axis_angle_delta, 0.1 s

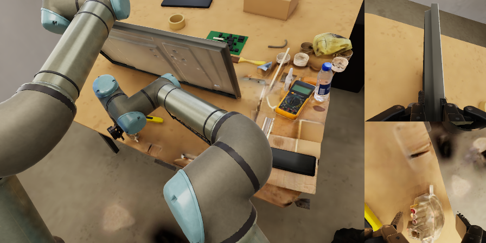R 516 391 34, 9 10 -99, -74 68 0, 76. L 776 503 375, 48 30 -82, 86 -36 37, 21. Camera 1 -2 851, 56 18 -81, 10 -98 -15

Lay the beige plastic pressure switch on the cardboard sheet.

right position: 0.0 0.0 -1.0; rotation: -0.55 0.57 -0.61 0.1; gripper: 3.6
left position: 0.0 0.0 0.0; rotation: -0.29 -0.28 -0.92 0.1; gripper: 0.0
